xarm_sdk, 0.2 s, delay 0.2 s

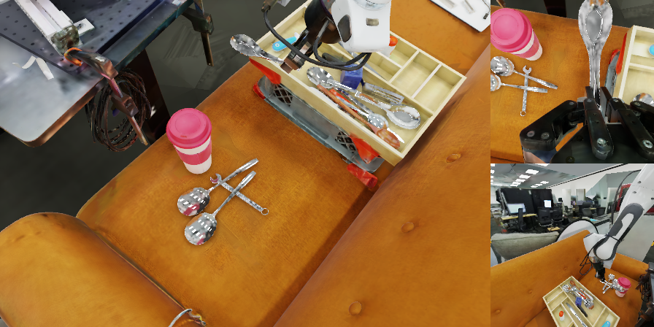R 445 98 282, -40 -1 -92, -1 100 0, 14. Camera 611 -325 730, -25 38 -89, 85 53 -1
arm.set_servo_cartesian([445.0, 97.7, 282.3, -179.9, -23.5, -179.6])
arm.set_gripper_position(140)

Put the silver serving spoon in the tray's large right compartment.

arm.set_servo_cartesian([469.6, 140.3, 275.0, -180.0, -24.3, -198.8])
arm.set_gripper_position(0)
